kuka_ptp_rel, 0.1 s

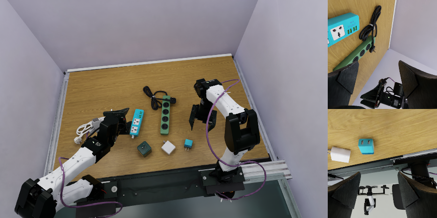R joints 11 99 75 -78 -8 32, 218 -224 116, -23 9 -97, -38 -92 0, 70. L joints -37 63 34 -4 -22 -109, 306 120 168, 84 -17 -51, 52 0 86, 74. Camera -129 -28 998, 48 -3 -88, -11 -99 -2

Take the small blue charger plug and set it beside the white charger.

END
